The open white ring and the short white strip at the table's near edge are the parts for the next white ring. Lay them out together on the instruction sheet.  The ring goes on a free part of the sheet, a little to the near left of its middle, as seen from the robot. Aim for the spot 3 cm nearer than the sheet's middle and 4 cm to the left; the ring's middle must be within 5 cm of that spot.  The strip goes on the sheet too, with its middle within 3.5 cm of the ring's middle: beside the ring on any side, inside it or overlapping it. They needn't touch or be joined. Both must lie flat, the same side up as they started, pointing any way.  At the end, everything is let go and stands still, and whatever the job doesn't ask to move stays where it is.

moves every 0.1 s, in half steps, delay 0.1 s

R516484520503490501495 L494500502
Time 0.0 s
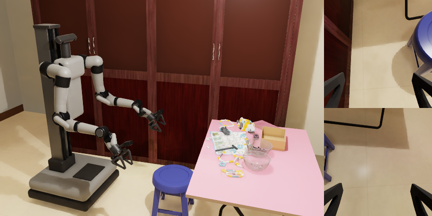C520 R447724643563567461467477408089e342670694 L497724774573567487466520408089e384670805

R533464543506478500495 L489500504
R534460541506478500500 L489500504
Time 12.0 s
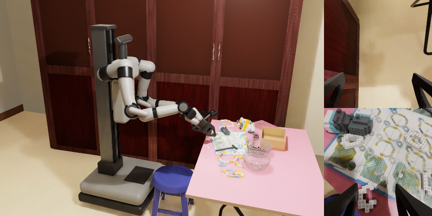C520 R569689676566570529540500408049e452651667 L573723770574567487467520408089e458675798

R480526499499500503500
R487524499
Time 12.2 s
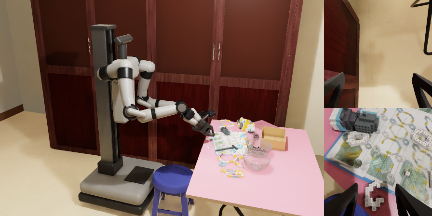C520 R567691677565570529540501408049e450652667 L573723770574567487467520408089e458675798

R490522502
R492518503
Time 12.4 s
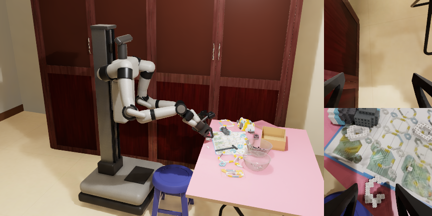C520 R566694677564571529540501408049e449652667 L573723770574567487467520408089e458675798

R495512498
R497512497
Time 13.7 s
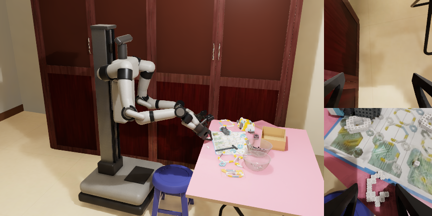C520 R565697677565571528540500408049e448654668 L573723770574567487467520408089e458675798

hold
R500502500
R500504500
R500504500
R498504501
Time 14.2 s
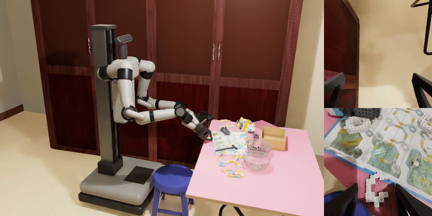C520 R565697677565571528540500408049e448654668 L573723770574567487467520408089e458675798

R498504501501500502472
R498504501501500502472
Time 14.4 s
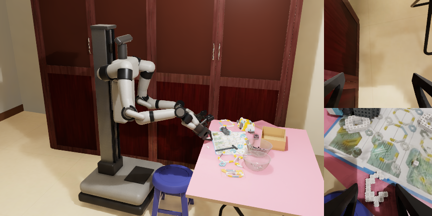C520 R565697677565571528540500408043e448654668 L573723770574567487467520408089e458675798

R498502501501500502485
R498502501500500500494
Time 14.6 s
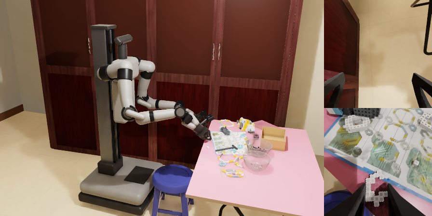C520 R565697677565571528540500408028e448654668 L573723770574567487467520408089e458675798

R500502500500500500494
R500502500500500500494
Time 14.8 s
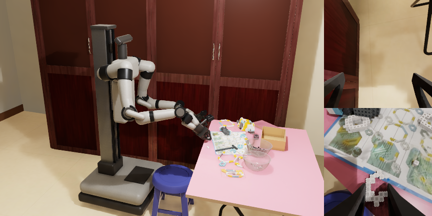C520 R565697677565571528540500408028e448654668 L573723770574567487467520408089e458675798

R500478500500500500504
R502454499
R535440502500504500500
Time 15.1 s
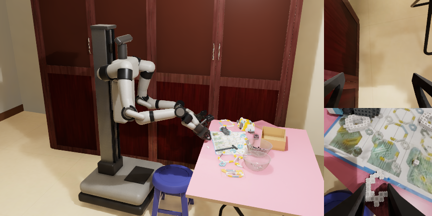C520 R565696677564571528540500408028e449653668 L573723770574567487467520408089e458675798

R568438500
R584456507501506497500
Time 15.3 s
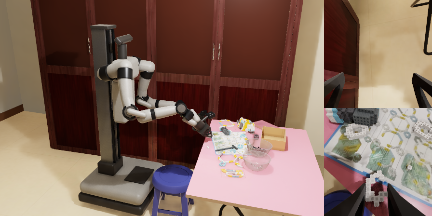C520 R570691676564572526538500407028e454650668 L573723769574567487466520408089e458675798

R584470507500504496500
R576482510503504497500
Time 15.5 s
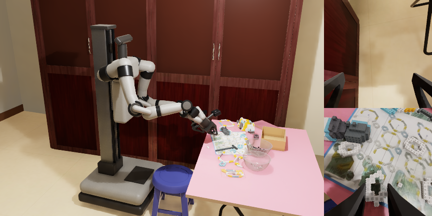C520 R576689676564572525536500407028e459647670 L573723769574567487466520408089e458675798

R562498505
R551502507
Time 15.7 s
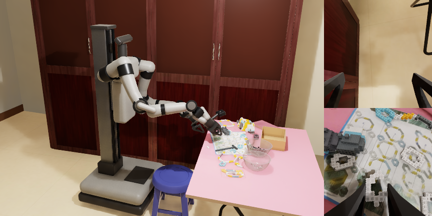C520 R582690676564573524534501406028e465644674 L573723769574567487466520408089e458675798

R540508509501500497500
R530508506
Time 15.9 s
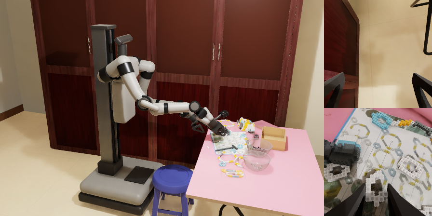C520 R586692677565572524534500406028e470641677 L573723769574567487466520408089e458675798

R524500506
R517498505
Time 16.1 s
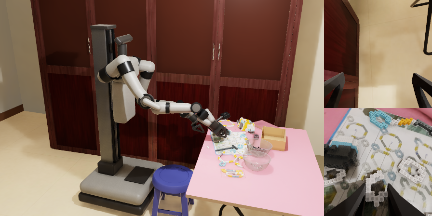C520 R588694677565573523534500406028e472639679 L573723769574567487466520408089e458675798

R510502505
R505506502
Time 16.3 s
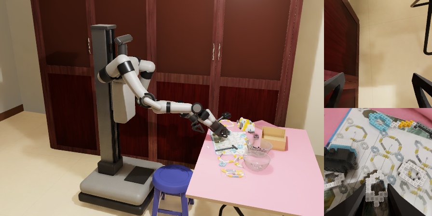C520 R589694677565572524534500406028e473638680 L573723769574567487466520408089e458675798

R505506502
R505506502
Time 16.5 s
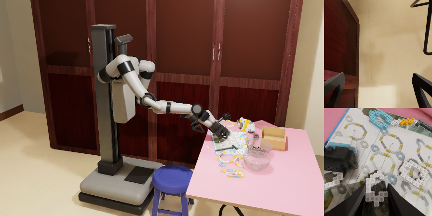C520 R589696677565572524534500406028e474638681 L573723769574567487466520408089e458675798

R505508502
R505500502
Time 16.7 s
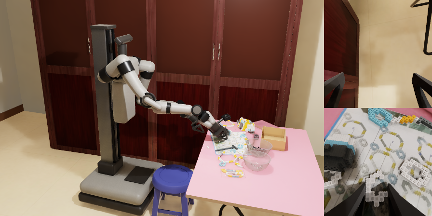C520 R589697677565572524534500406028e474638681 L573723769574567487466520408089e458675798

hold
R503496503
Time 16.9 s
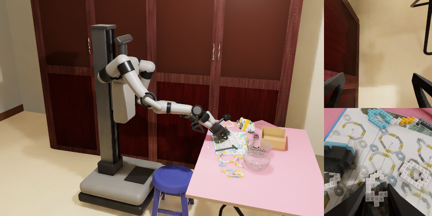C520 R590697677565572524534500406028e474638681 L573723769574567487466520408089e458675798

hold
R503496501
R503496501
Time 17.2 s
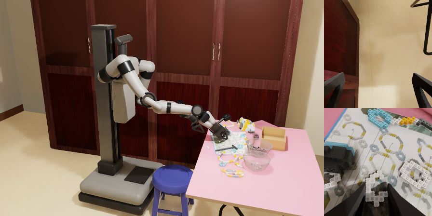C520 R590697677565572524534500406028e474638681 L573723769574567487466520408089e458675798

hold
hold
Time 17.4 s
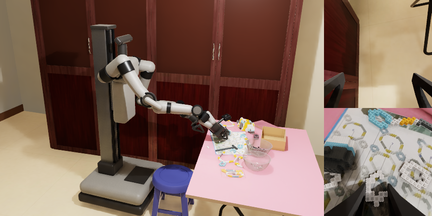C520 R590697677565572524534501406028e474638681 L573723769574567487466520408089e458675798

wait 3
R500500500500502500516
R500500500500502500516
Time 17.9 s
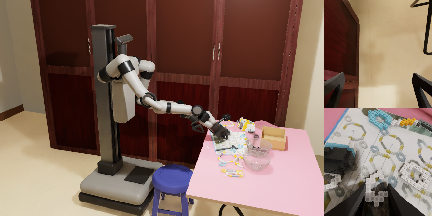C520 R590696677566572524534501406029e475638681 L573723769574567487466520408089e458675798

R500500500500502500512
hold
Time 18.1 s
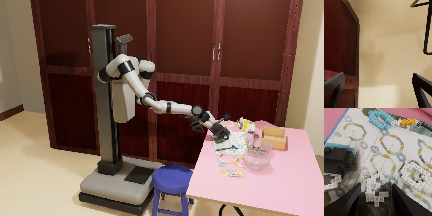C520 R590696678566572524534501406041e475638681 L573723769574567487466520408089e458675798

hold
hold
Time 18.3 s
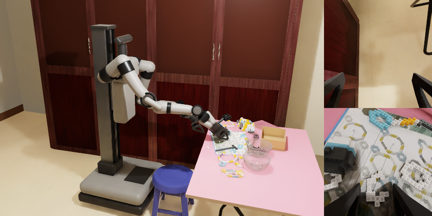C520 R590697678566571524534501406042e474638681 L573723769574567487466520408089e458675798

hold
R500482500
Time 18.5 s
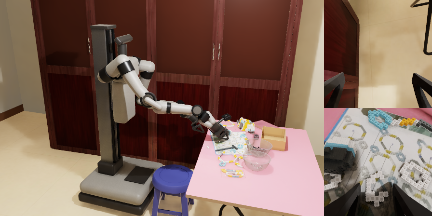C520 R590696677566572524534500406042e474638682 L573723769574567487466520408089e458675798

R500462500
R483442483499502498500
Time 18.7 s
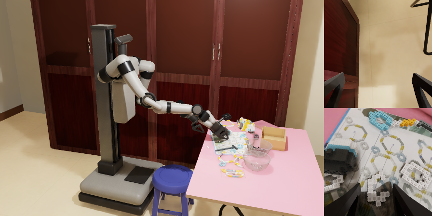C520 R590694678566571524533501406042e474639681 L573723769574567487466520408089e458675798

R462440461497506499500
R447470443498508501500
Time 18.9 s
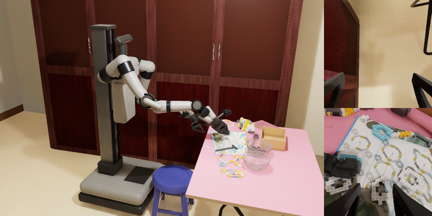C520 R589686678567570524533501406042e471640678 L573723770574567487466520408089e458675798

R435510441500506504500
R435526445500506504500
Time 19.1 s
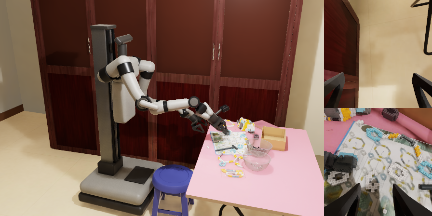C520 R585682673568570522531500405042e466642674 L573723770574567487467520408089e458675798

R437520444500508504500
R441508445501508502500
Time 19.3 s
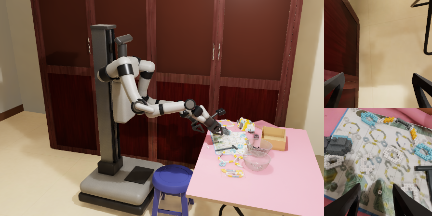C520 R577685667568571520528501404042e460646670 L573723770574567487467520408089e458675798

R445508448500506500500
R446514452498506501500
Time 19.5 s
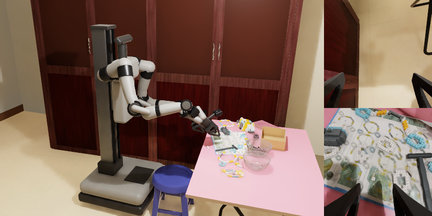C520 R573684663569570519526501404042e456647668 L573723770574567487467520408089e458675798

R449520459500506504500
R459514464
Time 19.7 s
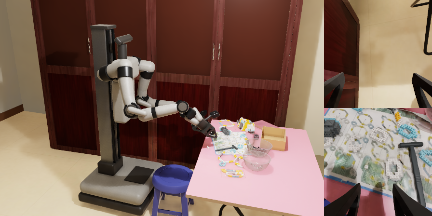C520 R569685659569570518524500403042e452649665 L573723770574567487467520408089e458675798

R468508471
R475506479500502500500
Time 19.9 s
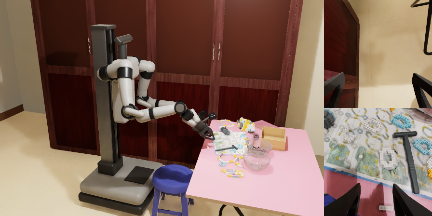C520 R565686655569571516523500403042e449650664 L573723770574567487467520408089e458675798

R483514489
R487518494
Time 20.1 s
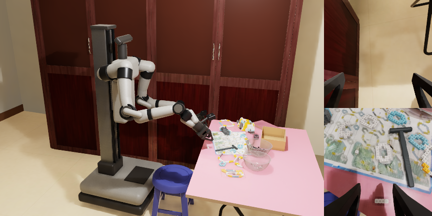C520 R563687653569571515522500402042e446651663 L573723770574567487467520408089e458675798

R492518495
R493516494
